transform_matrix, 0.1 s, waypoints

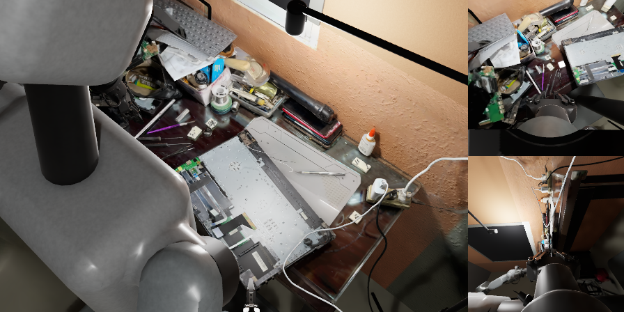R 168 -187 42, 76 65 -1, -2 2 -100, 9. L 290 304 131, 23 -13 -96, -50 -87 0, 28. Camera -95 -372 1147, 39 34 -85, 66 -75 0
right matrix: 0.646 -0.023 0.763 0.168 -0.763 0.018 0.646 -0.187 -0.029 -1.000 -0.006 0.042; gripper: 0.009
left matrix: 0.837 -0.495 0.233 0.290 -0.478 -0.869 -0.130 0.304 0.267 -0.003 -0.964 0.131; gripper: 0.028

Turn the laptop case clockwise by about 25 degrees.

right matrix: 0.609 -0.038 0.792 0.154 -0.793 0.014 0.610 -0.174 -0.034 -0.999 -0.022 0.036; gripper: 0.000
left matrix: 0.836 -0.497 0.232 0.290 -0.480 -0.868 -0.128 0.304 0.265 -0.004 -0.964 0.131
